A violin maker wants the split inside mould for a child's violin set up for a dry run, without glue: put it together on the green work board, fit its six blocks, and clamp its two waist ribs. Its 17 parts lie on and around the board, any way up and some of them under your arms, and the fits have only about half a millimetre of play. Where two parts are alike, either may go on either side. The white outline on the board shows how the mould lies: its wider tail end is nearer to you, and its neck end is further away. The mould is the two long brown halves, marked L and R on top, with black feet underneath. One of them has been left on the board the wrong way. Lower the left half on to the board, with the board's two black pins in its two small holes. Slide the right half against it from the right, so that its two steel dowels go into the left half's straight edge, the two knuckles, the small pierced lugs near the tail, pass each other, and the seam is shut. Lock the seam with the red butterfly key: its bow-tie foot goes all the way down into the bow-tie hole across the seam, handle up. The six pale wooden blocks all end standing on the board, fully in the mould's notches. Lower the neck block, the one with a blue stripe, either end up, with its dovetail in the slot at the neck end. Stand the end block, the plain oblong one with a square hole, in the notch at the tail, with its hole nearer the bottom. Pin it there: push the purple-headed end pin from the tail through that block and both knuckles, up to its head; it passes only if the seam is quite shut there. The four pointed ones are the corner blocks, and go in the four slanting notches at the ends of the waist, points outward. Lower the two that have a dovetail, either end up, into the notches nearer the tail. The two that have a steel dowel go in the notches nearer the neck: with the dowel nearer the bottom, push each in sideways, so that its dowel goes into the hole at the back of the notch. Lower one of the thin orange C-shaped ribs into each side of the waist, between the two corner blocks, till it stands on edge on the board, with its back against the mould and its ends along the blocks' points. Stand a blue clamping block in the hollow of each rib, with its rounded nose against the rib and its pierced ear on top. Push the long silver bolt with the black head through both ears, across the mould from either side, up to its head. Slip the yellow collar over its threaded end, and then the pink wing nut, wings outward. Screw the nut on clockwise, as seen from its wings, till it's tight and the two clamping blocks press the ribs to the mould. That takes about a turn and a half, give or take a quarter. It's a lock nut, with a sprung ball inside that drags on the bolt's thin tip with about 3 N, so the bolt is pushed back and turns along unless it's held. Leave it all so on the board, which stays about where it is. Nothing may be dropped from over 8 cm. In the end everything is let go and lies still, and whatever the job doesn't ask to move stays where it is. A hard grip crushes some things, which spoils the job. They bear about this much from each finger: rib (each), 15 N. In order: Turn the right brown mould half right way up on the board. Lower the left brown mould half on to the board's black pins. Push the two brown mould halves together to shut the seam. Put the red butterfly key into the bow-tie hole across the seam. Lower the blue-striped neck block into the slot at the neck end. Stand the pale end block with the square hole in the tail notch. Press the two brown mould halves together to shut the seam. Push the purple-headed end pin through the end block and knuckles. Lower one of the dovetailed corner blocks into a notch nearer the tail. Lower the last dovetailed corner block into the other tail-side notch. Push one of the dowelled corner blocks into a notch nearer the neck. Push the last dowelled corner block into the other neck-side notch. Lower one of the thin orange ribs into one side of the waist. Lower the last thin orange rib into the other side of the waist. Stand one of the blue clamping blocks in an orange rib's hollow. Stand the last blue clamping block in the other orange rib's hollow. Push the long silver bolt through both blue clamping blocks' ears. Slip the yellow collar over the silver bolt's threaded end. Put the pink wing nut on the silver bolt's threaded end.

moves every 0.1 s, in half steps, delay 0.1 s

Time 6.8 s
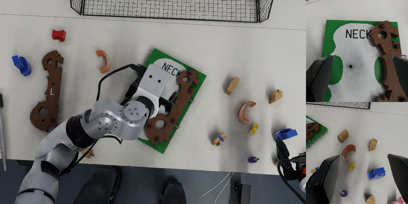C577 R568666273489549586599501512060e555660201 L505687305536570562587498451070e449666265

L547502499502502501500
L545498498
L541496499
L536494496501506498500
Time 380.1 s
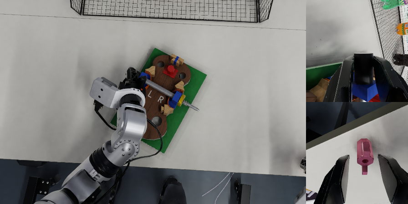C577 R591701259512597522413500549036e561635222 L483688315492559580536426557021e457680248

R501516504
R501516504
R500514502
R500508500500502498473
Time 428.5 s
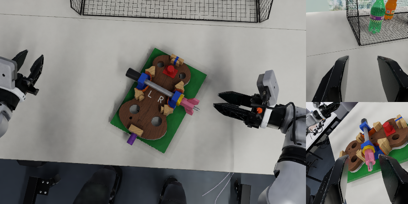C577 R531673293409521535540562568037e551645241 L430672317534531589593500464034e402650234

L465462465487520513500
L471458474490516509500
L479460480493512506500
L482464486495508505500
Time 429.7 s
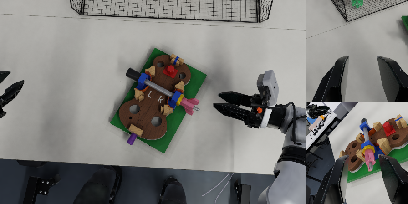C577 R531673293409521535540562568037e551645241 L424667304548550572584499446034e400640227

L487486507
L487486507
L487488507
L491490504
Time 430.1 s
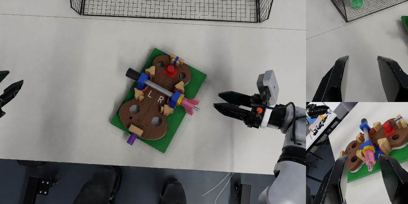C577 R531673293409521535540562568037e551645241 L424666305547550573584499446034e400639227

L493494504
L497496503
hold
hold
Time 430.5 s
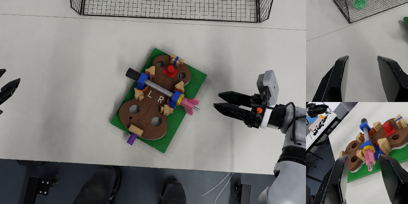C577 R531673293409521535540562568037e551645241 L423665305546549574585501447034e400639227

hold
hold
hold
hold
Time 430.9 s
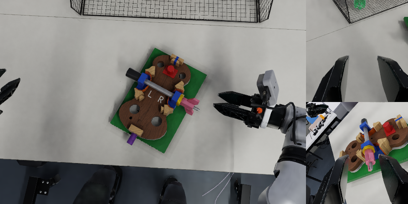C577 R531673293409521535540562568037e551645241 L423665305546549574585501447034e400639227

hold
hold
hold
hold
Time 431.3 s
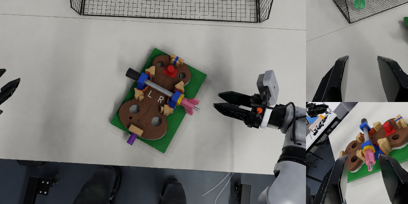C577 R531673293409521535540562568037e551645241 L423665305546549574585501447034e400639227

hold
hold
hold
hold
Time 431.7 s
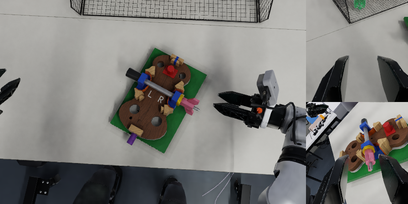C577 R531673293409521535540562568037e551645241 L423665305546549574585501447034e400639227

done
